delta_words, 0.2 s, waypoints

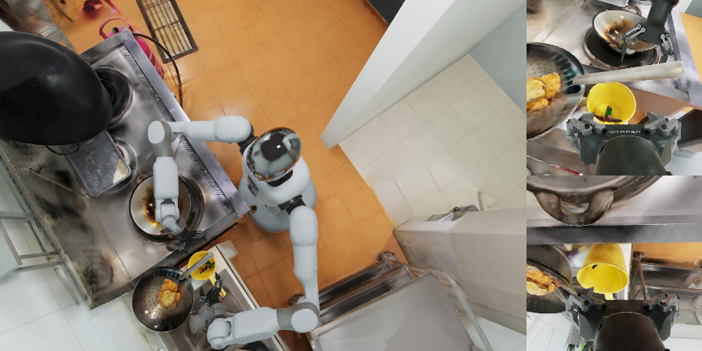R -328 1427 -102, 33 77 -55, 84 2 54, 101. L -268 1400 -245, -35 76 54, 69 -19 70, 101. Camera 1754, 0 98 19, 100 0 0

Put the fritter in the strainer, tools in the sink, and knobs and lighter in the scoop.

done
